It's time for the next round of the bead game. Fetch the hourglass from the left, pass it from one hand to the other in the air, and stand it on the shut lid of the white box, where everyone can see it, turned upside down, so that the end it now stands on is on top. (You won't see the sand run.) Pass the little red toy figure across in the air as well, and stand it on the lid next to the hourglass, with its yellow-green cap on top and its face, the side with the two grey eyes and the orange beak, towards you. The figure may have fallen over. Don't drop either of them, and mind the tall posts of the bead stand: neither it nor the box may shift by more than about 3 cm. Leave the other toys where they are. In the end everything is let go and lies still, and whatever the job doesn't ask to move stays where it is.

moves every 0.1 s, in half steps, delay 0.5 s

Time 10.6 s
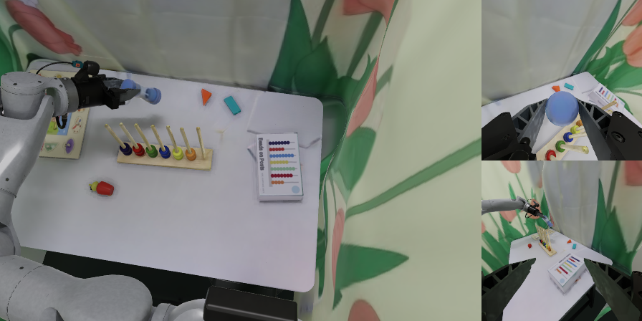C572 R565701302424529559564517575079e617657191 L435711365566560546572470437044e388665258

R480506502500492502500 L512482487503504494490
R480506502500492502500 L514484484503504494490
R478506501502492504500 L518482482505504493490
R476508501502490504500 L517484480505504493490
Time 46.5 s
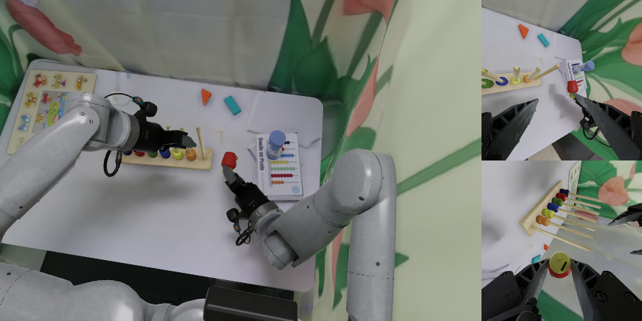C572 R492735322445526579462408504031e556646286 L467712326556582513582446480076e385653254

R526498505481508510490
R528498505481508508490
R530500504476508511490e544476485
R528498505481508510490e540482485
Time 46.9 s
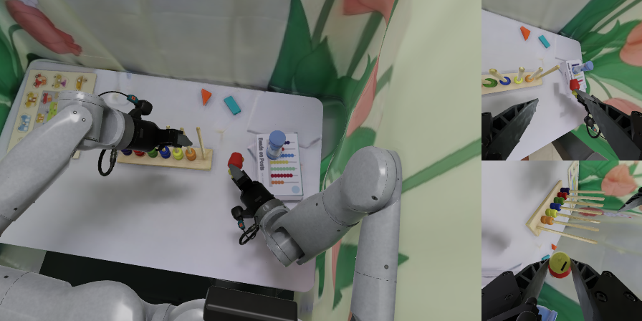C572 R496736322447535577468407520031e559641285 L465710325556582513582446480076e385653253

R527496507480510512490
R528498503474510513490
R528498505481508510490
R529496508481508510490
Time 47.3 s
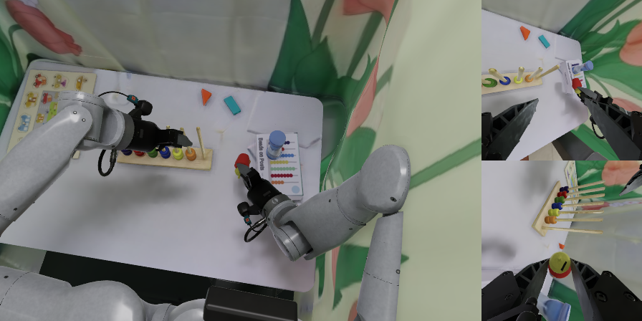C572 R501736322448543573477410537031e565636283 L465710325556581513582446480076e385653253

R530500504474510513490
R527496509481510510490
R529498510481508510490
R532500506476508511490
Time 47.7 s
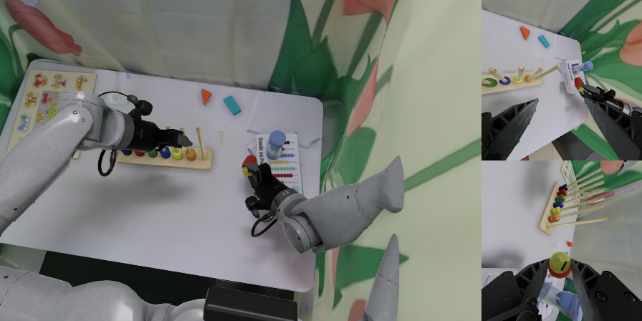C572 R506737322448551568486416552031e572632280 L465710325557581513582446480076e385653253

R529498510483510510490
R527496509481510510490e537496478
R530500506474510511490e539496475
R527494511482510512490
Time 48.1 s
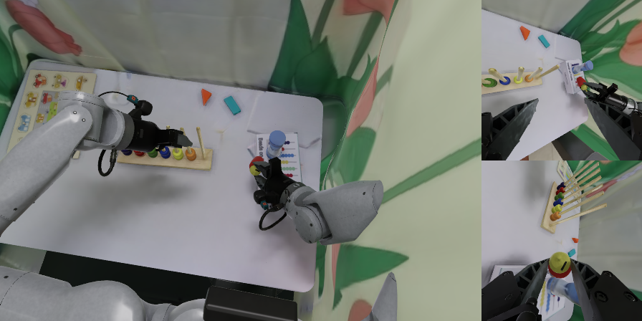C572 R510737322447558562495425566031e578629277 L465710325557581513582446480076e385653253

R527496509482508512490
R530500506476510511490
R527498509481510510490
R525496507481508510490
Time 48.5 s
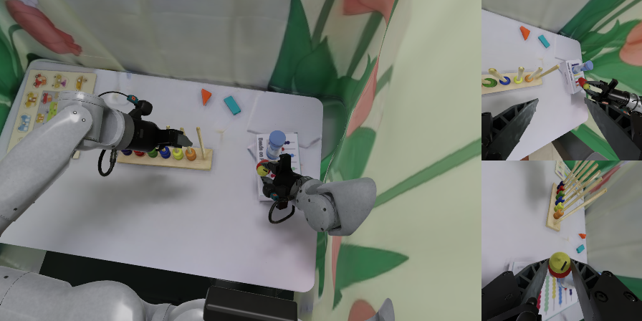C572 R515738321446564554504437578031e583627273 L465710325556581513582446480076e385653253

R532500506476508511490
R527498509481508510490
R527500509481510510490
R528500505476510513490
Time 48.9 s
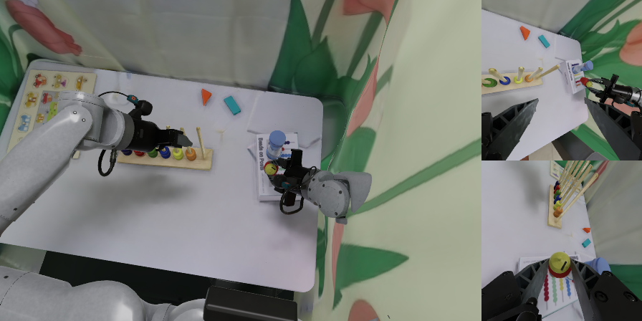C572 R520738322444568547513451586031e589627270 L465710325556581513582446480076e385653253

R525500507481508510490
R525506507481508510490
R524510505476508513490e521526492
R524512505481508510490e519526494
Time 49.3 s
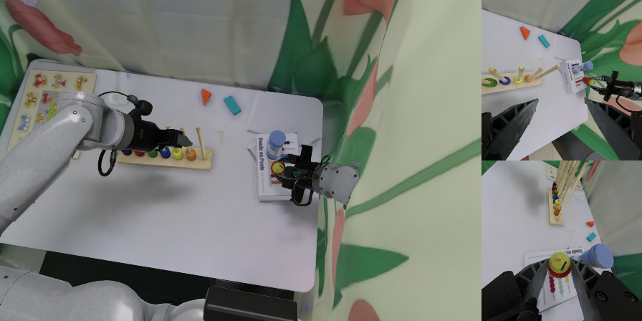C572 R525738322441571539521467592031e592627268 L465710325556581513582446480076e385653253

R515518506487508507490
R508526503489506505490
R506530501491504505490
R504530498491502505490
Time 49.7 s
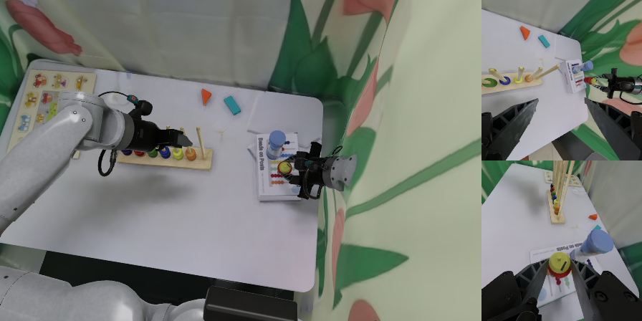C572 R529739322437571530528484595031e594629266 L465710325556581513582446480076e385653253

R502528498491502505490
R500524500494502503490
R500520502
R500514502
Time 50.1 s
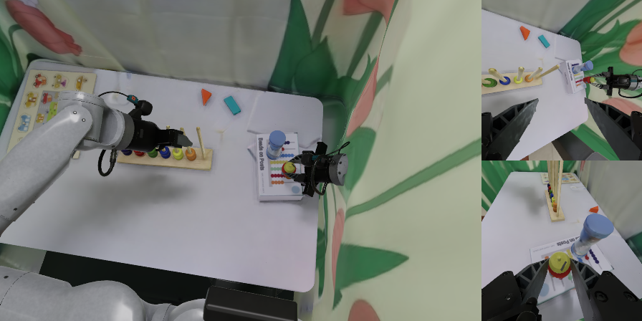C572 R532743323435571526532495594031e596634267 L465710325557581513582446480076e385653253

R498510500
R498504500500500500524
R500504500500500500525
R500504498500500500521
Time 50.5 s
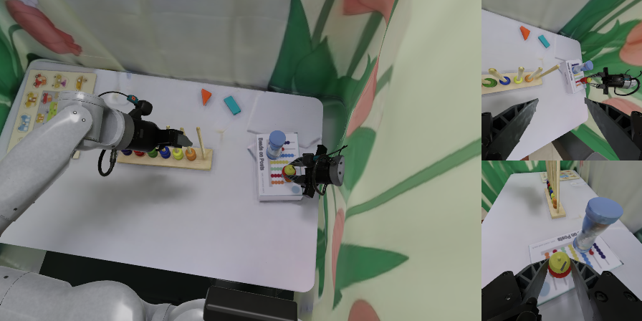C572 R533748323433571523534500594031e596639268 L465710325557581513582446480076e385653253

hold
hold
hold
hold
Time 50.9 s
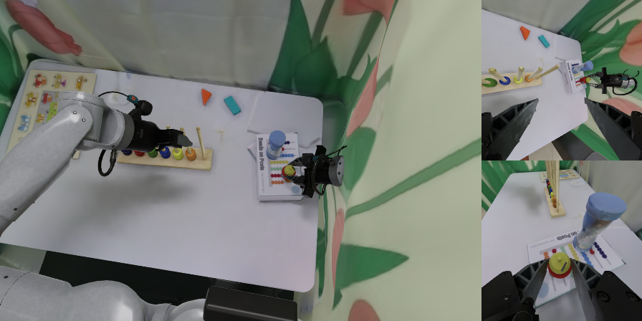C572 R533750323433571523534501594041e595640269 L465710325557581513582446480076e385653253

R508492497
R515482494
R521476494
R523476497
R516484498
R514484498500502500511
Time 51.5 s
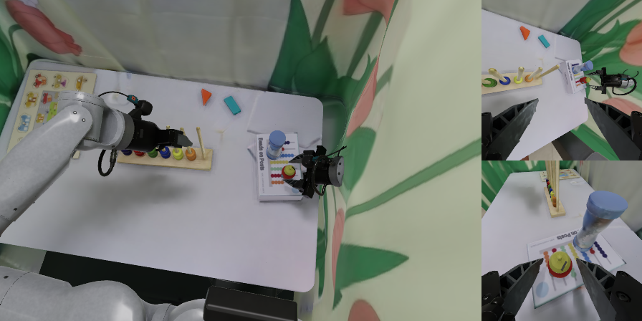C572 R533750323433571523534501594054e596640269 L465710325557581513582446480076e385653253

R517482494500500500511
R521480496500500500506
R518480498
R516482498e517494478
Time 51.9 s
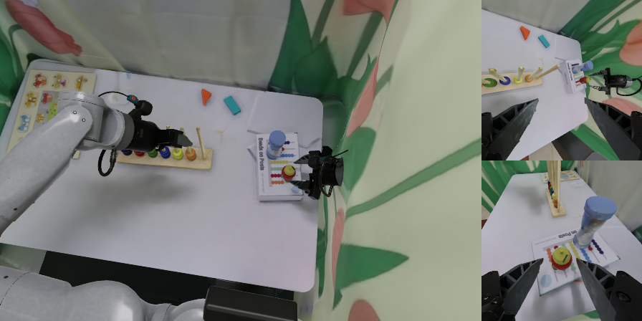C572 R536746322433571523533501594054e598637266 L465710325557581513582446480076e385653253

R514484498e517494480
R512484499
R510486497
R508490499
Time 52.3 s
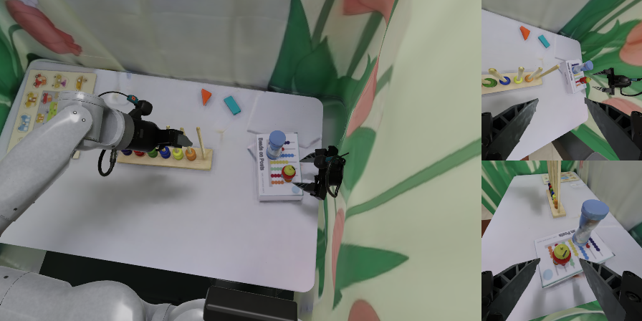C572 R539743320433571523533501594064e600635264 L465710325557581513582446480076e385653253

R508490499502500500515
R508490499502500500515
R508490499500502500509
R508492499
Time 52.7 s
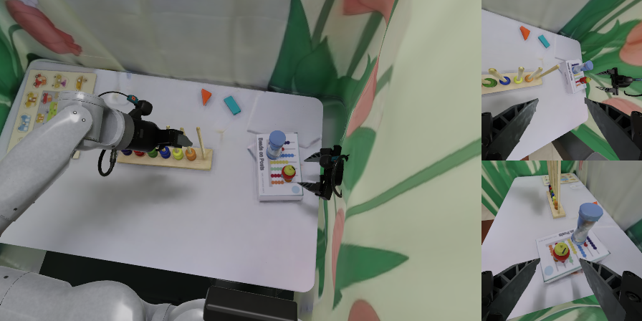C572 R542740320433571523534501594064e602634261 L465710325557581513582446480076e385653253

R508492499
R508492499
R506490499
R508492497
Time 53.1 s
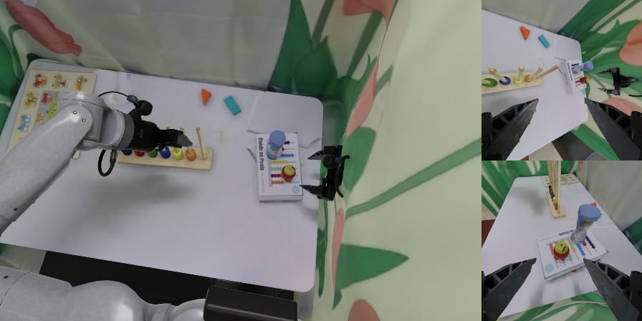C572 R543739319433571524534500594077e603633259 L465710325557581513582446480076e385653253

R508492497
R508492499
R508490499
R508490499
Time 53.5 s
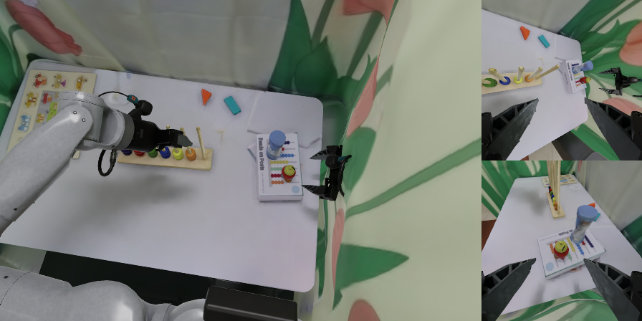C572 R545737319433571524534501594078e604632258 L465710325557581513582446480076e385653253

R506494499
R502496498
R502498500
hold
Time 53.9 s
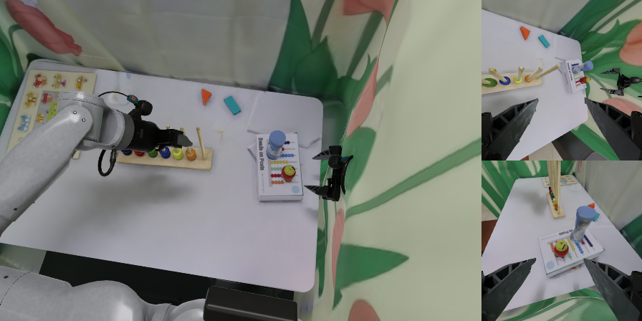C572 R546736318433571524534501594078e604631256 L465710325557581513582446480076e385653253

hold
hold
hold
hold
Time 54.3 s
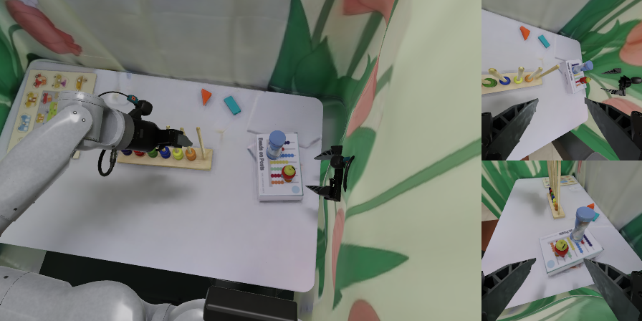C572 R547735318433571524534501594078e605630255 L465710325557581513582446480076e385653253

hold
hold
hold
hold
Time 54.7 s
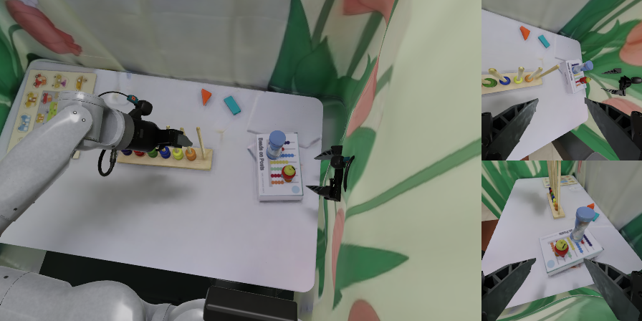C572 R547735318433571524534501594078e605630255 L465710325557581513582446480076e385653253

hold
hold
hold
hold
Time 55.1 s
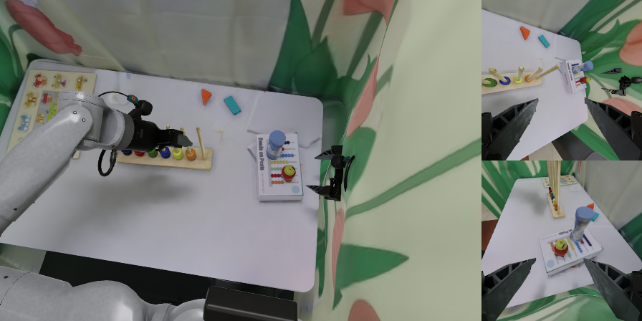C572 R547735318433571524534501594078e605630255 L465710325557581513582446480076e385653253

done
